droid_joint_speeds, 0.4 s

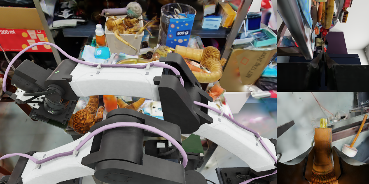R joints 73 150 137 -48 10 -7, 206 263 32, 31 41 -86, 94 -26 21, 40. L joints -96 142 52 89 -87 -91, 124 -134 42, 99 -16 0, 0 1 100, 4. Camera -159 51 550, 67 -4 -74, -4 -100 2

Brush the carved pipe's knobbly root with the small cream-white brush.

[0.00, 0.00, -0.03, 0.03, 0.00, 0.00, 0.36, 0.00, 0.00, 0.00, 0.00, 0.00, 0.00, 1.00]
